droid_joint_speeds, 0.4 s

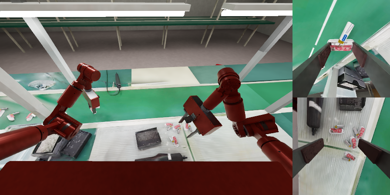R joints 154 -76 -118 -99 74 134 -40, 349 -213 109, -6 22 -97, 97 26 0, 80. L joints -134 -92 121 -81 -15 130 14, 509 360 57, -9 20 -98, -72 -69 -7, 47. Torso joints 590. Base. Head 0 48. Camera 111 0 612, 68 -1 -74, 0 -100 1

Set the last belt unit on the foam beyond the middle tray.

[0.00, 0.00, 0.00, 0.00, 0.00, 0.00, 0.00, 0.15, 0.01, -0.11, 0.11, 0.03, -0.12, -0.13, -0.79, 0.65, 0.000, 0.000, 0.000, 0.000, 0.00, 0.00]
